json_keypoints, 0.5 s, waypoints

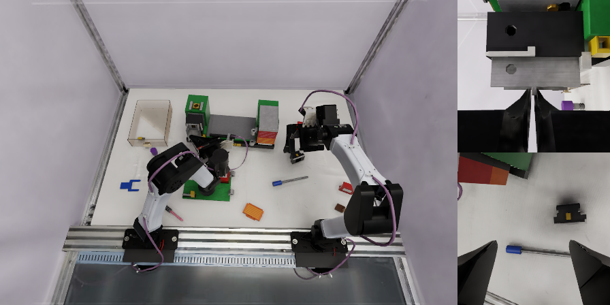R 321 -233 138, 47 33 -82, 25 -94 -24, 89. L 373 165 121, 87 49 1, 1 -1 -100, 5. Camera -173 12 956, 50 1 -87, 2 -100 -1
{"right": {"points": [264.9, -273.2, 236.6, 307.1, -182.1, 151.2, 334.7, -284.5, 125.3]}, "left": {"points": [268.0, 106.8, 120.7, 373.0, 165.1, 109.2, 372.7, 165.3, 133.7]}}

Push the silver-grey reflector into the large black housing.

{"right": {"points": [264.7, -273.4, 236.5, 307.1, -182.2, 151.2, 334.8, -284.7, 125.4]}, "left": {"points": [269.7, 107.1, 121.0, 376.0, 162.8, 111.7, 375.8, 163.0, 131.7]}}
